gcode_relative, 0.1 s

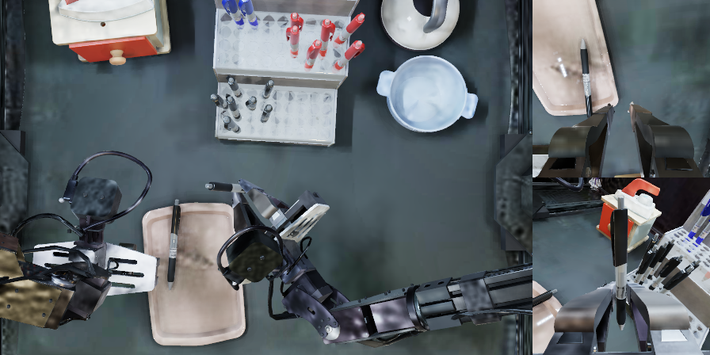R 0 27 159, 73 57 -38, 67 -68 30, 8. L -91 203 106, 11 -3 -99, 9 100 -2, 15. Camera 1 1 852, 2 -1 -100, 1 -100 1

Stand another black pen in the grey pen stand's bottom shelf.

T1 G91 G1 X7.1 Y-5.8 Z1.0 A3.2 B-0.9 C-2.5 S0.0
T2 G91 G1 X-0.3 Y0.0 Z0.5 A0.1 B0.0 C-0.3 S13.7
